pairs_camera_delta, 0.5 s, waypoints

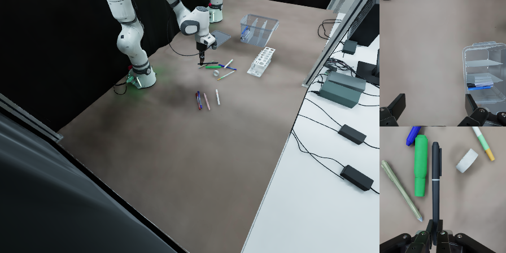R 85 -463 1240, 4 55 84, 4 84 -55, 9. L 690 -1107 1151, 9 50 86, -61 71 -35, 88. Camera 862, -6 -55 -83

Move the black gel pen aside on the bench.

R: position x=-57 y=+84 z=-46 rotation rx=-0.4 ry=+0.7 rz=-0.2 grip=-9 | L: position x=+0 y=+0 z=+0
